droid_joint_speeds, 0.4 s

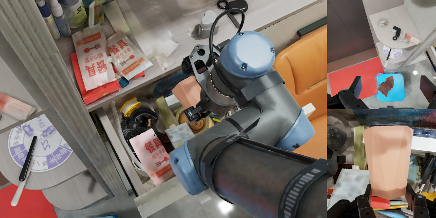R joints -67 -129 -109 -24 92 -1, 608 -180 129, 11 9 -99, 40 -92 -4, 52. L joints -44 -53 -110 -84 70 40, 373 370 644, 50 3 -86, 3 -100 -2, 88. Camera 304 -33 891, 40 -6 -92, -15 -99 0

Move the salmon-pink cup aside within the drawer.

[0.01, -0.01, -0.07, -0.03, -0.08, 0.03, 0.86, 0.00, 0.00, 0.00, 0.00, 0.00, 0.00, 0.00]
